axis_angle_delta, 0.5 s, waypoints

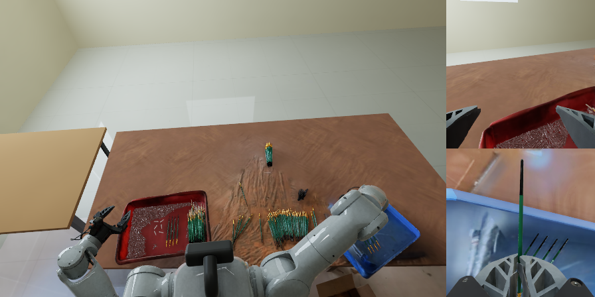R 264 -666 95, 7 -19 -98, 59 -78 19, 4. L 357 409 217, 89 -35 -28, -37 -93 -1, 79. Camera -120 -42 1152, 65 -3 -76, -8 -100 -3

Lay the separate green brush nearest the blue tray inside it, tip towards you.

right position: -7.2 -3.1 -2.3; rotation: 0.00 0.12 -0.99 15.0; gripper: 0.0
